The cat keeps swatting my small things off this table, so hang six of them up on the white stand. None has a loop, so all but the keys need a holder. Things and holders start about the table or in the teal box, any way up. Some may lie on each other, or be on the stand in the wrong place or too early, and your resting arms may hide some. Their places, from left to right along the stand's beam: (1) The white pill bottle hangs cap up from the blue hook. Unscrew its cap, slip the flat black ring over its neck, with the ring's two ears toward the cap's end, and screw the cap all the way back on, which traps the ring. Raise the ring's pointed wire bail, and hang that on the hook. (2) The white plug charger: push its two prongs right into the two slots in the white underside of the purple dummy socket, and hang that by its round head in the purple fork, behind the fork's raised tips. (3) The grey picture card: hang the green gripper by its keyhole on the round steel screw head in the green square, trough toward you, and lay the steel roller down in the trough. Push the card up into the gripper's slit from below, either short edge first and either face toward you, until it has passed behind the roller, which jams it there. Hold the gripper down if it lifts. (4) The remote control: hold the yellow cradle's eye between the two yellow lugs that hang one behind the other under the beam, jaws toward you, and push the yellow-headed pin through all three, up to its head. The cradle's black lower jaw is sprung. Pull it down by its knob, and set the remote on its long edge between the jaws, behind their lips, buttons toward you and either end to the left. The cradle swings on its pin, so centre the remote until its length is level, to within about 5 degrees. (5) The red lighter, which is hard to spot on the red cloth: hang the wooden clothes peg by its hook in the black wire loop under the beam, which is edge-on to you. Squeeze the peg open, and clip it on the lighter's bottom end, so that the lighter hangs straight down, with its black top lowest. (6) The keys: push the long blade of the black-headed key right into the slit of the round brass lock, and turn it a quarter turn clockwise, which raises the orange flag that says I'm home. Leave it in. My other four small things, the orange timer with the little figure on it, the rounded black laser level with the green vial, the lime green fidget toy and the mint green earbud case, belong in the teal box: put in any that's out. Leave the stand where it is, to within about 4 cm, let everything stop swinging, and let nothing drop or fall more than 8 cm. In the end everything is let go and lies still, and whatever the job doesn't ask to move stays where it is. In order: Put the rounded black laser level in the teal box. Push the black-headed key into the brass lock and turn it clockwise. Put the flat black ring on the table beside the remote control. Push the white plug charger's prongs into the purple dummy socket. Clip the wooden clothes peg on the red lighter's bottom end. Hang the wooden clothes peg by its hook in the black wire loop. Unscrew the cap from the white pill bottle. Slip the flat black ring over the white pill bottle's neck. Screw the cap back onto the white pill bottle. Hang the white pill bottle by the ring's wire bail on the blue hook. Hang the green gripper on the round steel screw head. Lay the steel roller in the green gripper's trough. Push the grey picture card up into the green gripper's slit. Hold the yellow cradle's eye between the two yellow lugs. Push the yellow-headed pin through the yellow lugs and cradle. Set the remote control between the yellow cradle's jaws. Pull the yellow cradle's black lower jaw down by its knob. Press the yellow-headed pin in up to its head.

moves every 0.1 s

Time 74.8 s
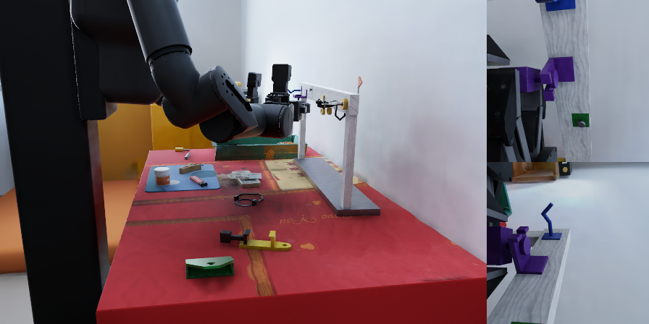C514 R542534563542502591591500458049e478518439 L543540560590503457457501410034e417514608

R501495500
R501495500
R501495500
R501495500
R501496500 L487501506
R501496500 L475501511
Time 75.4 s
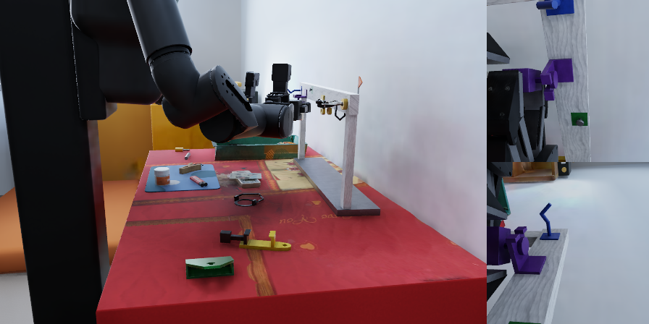C514 R542533563542501591591500458052e478518439 L540540561590502457457501410036e414512609

R501497500 L467505510498497505500
R501498500 L464507507497494510500
R501498500 L475505502498497508500
R496498487 L477506498497496509506
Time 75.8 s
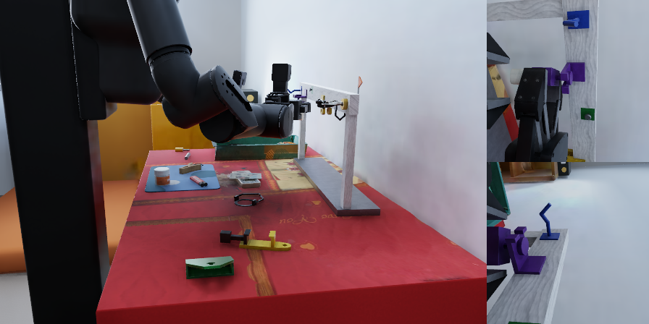C514 R541533563542501591591500458052e477517438 L529542564592511463464493407037e404506613

R490498475 L473508499496492513506
R482504471497497500500 L469510496495493515500
R476508475493494500500 L471508496496494514500
R482507483494495500500 L479506497497495510500
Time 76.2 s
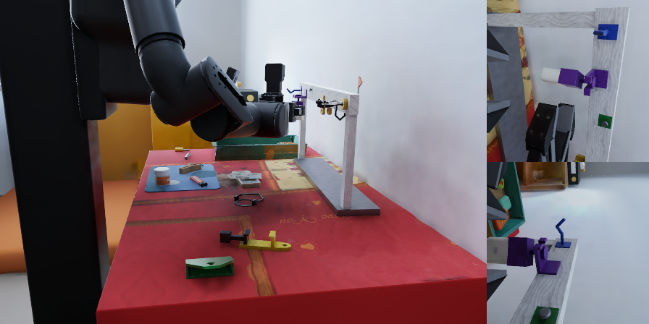C514 R534535552538507592593497462052e475514426 L518545564592527472476482405042e397499615

R479508486492493500500 L480506497497495510500
R473512485489491500500 L477508499496493513500
R481508488492493499500 L481505498497496510500
R481507489491492499500 L481505498497496510500
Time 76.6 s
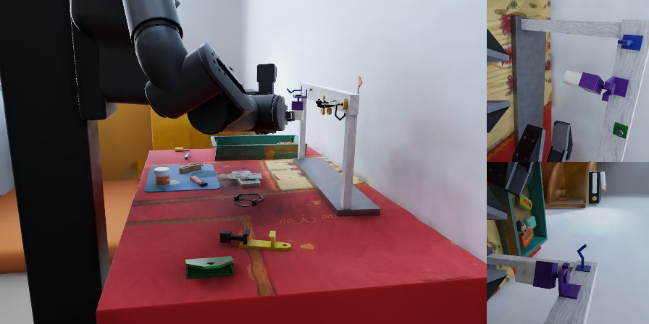C514 R525541547527520594596493473052e475509418 L510548563589540478488475404042e392495615

R476511486488491499500 L478507499496493512500e486491496
R482506488492493499500e498492487 L482505498497495509500e488494495
R481507489492492499500e497493489 L483505499497495510506
R476512485489491500500 L480507499496493513506
